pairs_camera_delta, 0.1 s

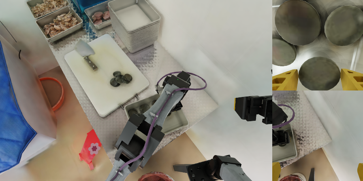R 336 25 424, -1 -25 97, 100 -9 -2, 93. L 145 98 744, 3 47 88, 96 -27 12, 49. Camera 750, 0 -44 -90

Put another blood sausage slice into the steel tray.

R: position x=+0 y=+0 z=+0 rotation rx=-0.1 ry=+0.0 rz=+0.1 | L: position x=+13 y=-4 z=+8 rotation rx=+2.2 ry=+1.3 rz=-1.9 grip=-4
